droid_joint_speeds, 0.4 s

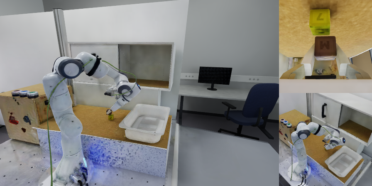R joints -31 -8 -4 -136 31 91 82, 347 -78 69, -11 72 -68, -99 -14 1, 36. Camera -616 -633 561, 92 28 -29, 29 -96 0

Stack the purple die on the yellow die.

[0.00, -0.02, 0.00, -0.02, 0.00, 0.02, 0.00, 1.00]
